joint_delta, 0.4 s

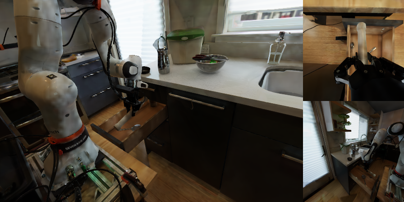R joints 4 19 6 -142 1 141 7, 357 78 -145, -36 -1 -93, -3 100 0, 37. Camera -100 -567 370, 62 61 -50, 64 -76 -13

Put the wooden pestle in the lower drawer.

R501607499569505502512463
